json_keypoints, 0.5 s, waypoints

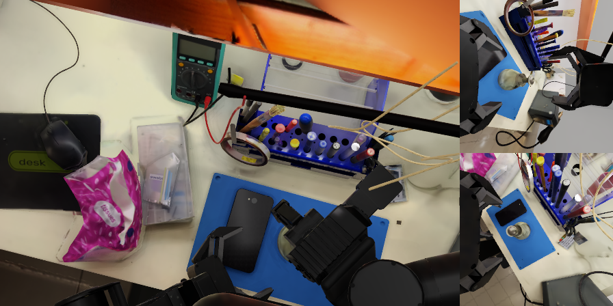R 212 -61 152, 0 0 -100, -53 -85 1, 107. L 172 1 67, 62 -72 -32, -76 -65 0, 104. Camera 183 57 1051, 15 4 -99, 25 -97 0
{"right": {"points": [211.9, -60.6, 272.1, 245.3, -7.5, 151.7, 178.1, -114.8, 152.4]}, "left": {"points": [97.9, 86.7, 105.4, 125.1, -39.8, 66.4, 219.2, 41.5, 66.7]}}

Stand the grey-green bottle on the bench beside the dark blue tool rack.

{"right": {"points": [212.5, -60.6, 272.6, 245.5, -7.4, 152.3, 179.2, -115.0, 152.9]}, "left": {"points": [81.1, 177.7, 168.8, 117.1, 55.7, 123.1, 203.8, 145.0, 122.4]}}
